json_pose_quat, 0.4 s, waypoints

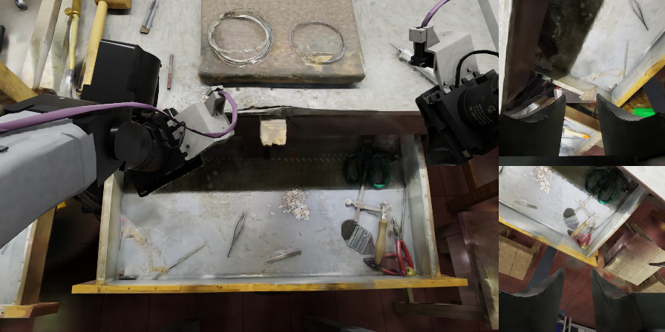R 291 -250 99, 21 13 -97, 50 -87 -1, 34. L 296 176 34, 30 -18 -94, -87 -45 -19, 40. Camera 100 43 531, 37 -3 -93, -2 -100 2
{"right": {"position": [0.291, -0.250, 0.099], "rotation": [0.036, -0.959, -0.256, -0.119], "gripper": 0.034}, "left": {"position": [0.296, 0.176, 0.034], "rotation": [0.003, -0.831, 0.526, -0.179], "gripper": 0.040}}

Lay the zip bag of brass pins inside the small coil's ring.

{"right": {"rotation": [0.036, -0.959, -0.256, -0.118], "gripper": 0.035}, "left": {"position": [0.368, 0.076, 0.107], "rotation": [-0.051, -0.872, 0.408, -0.266], "gripper": 0.000}}
